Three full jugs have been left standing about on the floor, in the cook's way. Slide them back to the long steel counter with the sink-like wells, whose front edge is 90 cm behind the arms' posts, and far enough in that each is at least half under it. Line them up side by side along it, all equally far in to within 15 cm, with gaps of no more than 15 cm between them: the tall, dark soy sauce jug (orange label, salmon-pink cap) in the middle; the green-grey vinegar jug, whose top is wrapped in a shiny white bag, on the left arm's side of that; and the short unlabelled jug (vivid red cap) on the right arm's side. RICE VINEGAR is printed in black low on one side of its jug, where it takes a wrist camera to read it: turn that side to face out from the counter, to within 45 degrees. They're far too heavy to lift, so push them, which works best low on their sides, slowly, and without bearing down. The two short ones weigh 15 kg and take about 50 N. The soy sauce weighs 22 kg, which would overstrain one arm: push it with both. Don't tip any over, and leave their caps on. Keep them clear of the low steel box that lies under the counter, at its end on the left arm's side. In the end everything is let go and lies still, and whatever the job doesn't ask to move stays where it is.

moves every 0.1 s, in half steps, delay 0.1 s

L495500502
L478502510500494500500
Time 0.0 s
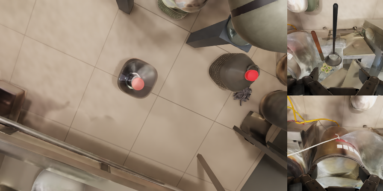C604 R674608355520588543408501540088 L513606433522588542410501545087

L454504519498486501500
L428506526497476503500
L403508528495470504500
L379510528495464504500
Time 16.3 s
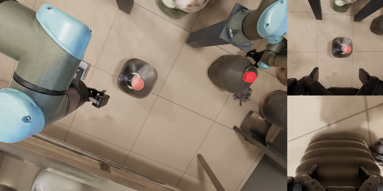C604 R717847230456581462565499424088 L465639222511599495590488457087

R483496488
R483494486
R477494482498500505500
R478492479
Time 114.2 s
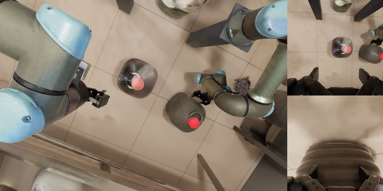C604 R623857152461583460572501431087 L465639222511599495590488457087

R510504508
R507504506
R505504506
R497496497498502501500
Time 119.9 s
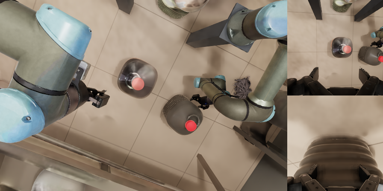C604 R618852146459583461569501428088 L465639222511599495590488457087

R484486479
R482486480
R482484480
R482484480
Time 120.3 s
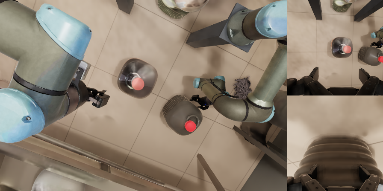C604 R617851145459583462569501428088 L465639222511599495590488457087

R480484476
R479484477
R474480466
R475484469
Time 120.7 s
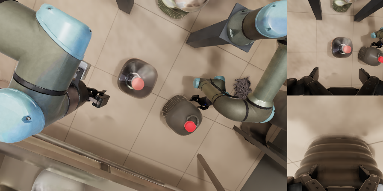C604 R617851145459583462569501428087 L465639222511599495590488457087

R500500500500500500500
R500500500
R506500504
hold
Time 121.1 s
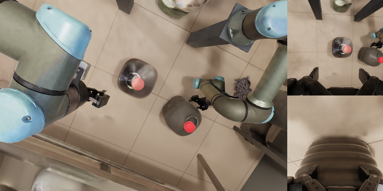C604 R617851144459583462569501428087 L465639222511599495590488457087

hold
R497490493496502500500
R493482484494504501500
R492482482
R493486484
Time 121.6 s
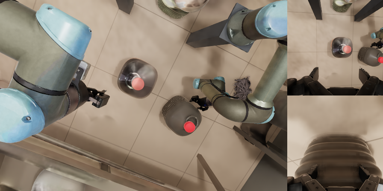C604 R617850143459582461569500427087 L465639222511599495590488457087

R492486482
R490484478
R487484477
R485484476
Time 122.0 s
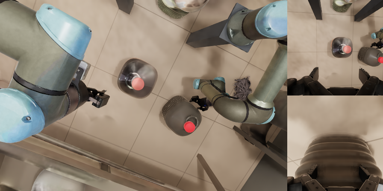C604 R616849143459583462569501427088 L465639222511599495590488457087

R483484477
R478482470
R477484473
R476482467
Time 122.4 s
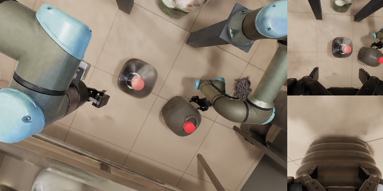C604 R616849143459583462569501427087 L465639222511599495590488457087

R475484469
R500500500500500500500
R500500500
R510504507
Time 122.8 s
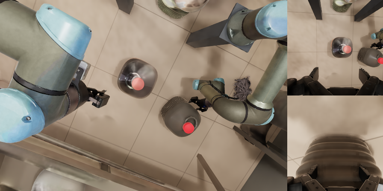C604 R615849142459583462569501428087 L465639222511599495590488457087

R509504505
R506504504
R498496495498502501500
R492490486495504502500
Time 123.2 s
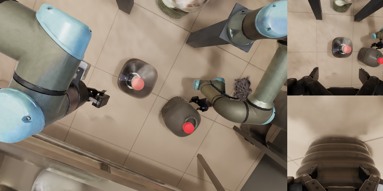C604 R616849142459583462569501427087 L465639222511599495590488457087

R491486484
R493486484
R496488486
R494488483
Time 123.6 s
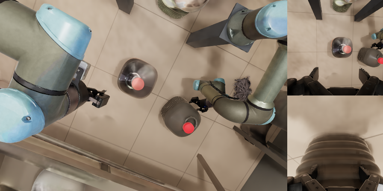C604 R615848141458582461568501426087 L465639222511599495590488457087

R492488482
R489486481
R486486480
R485486476
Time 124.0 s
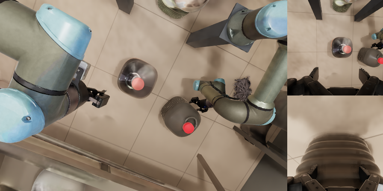C604 R615848141458582462568501427087 L465639222511599495590488457087

R479482468
R480484470
R500500500500500500500
R500500500
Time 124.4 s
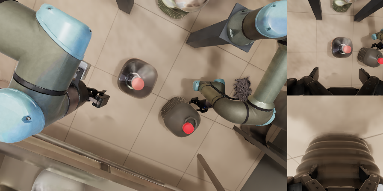C604 R615848141458583462568501427087 L465639222511599495590488457087

R506504504
R505504502
R503504503
R505510502
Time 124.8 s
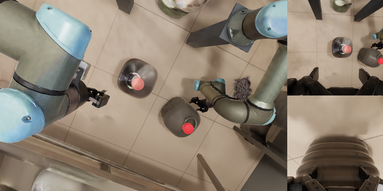C604 R616848141458582462568501427087 L465639222511599495590488457087

R510522507498502501500
R513532509
R510530508498502501500
R506532504
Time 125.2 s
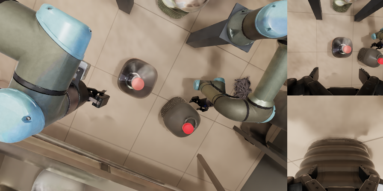C604 R617852142457582462568500426087 L465639222511599495590488457087

R503534503
R503538501
R501528502
R494514496
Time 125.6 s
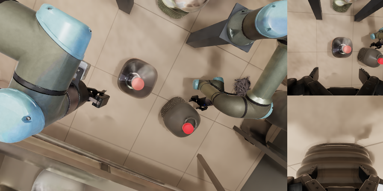C604 R618858142457582461567500426087 L465639222511599495590488457087

R487504491
R484496483
R485488482
R489486485
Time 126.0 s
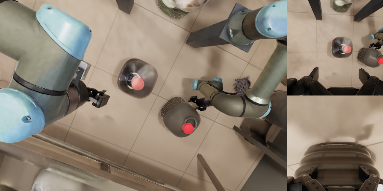C604 R616858140457582462567500426087 L465639222511599495590488457087

R492488486
R492490488
R492486486
R488486483
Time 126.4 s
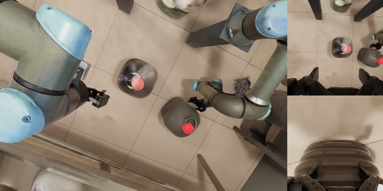C604 R615857139458583462568501426088 L465639222511599495590488457087

R486486480
R484486479
R482486475
R500500500500500500500
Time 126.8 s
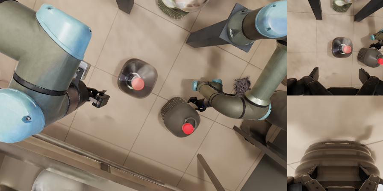C604 R615857140458583463568501426087 L465639222511599495590488457087

R500500500
R508504503
R505502502
R503504503
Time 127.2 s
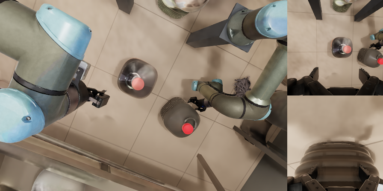C604 R616857140458583463568501426087 L465639222511599495590488457087

R496494495497502499500
R490488487494502501500
R489486485
R492488486
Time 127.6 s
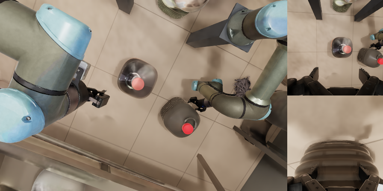C604 R615856139458582462567500426087 L465639222511599495590488457087

R493490490
R492488488
R489488485
R487488482
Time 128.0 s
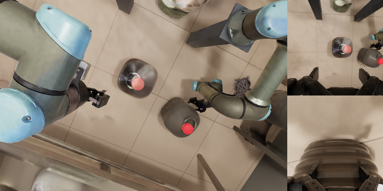C604 R615856138458582462567500426087 L465639222511599495590488457087

R485488481
R486486478
R481484471
R480486474
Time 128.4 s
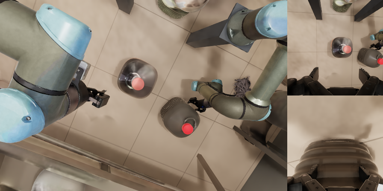C604 R614856139458583462568501426087 L465639222511599495590488457087

R500500500500500500500
R500500500
R509504505
R506504504
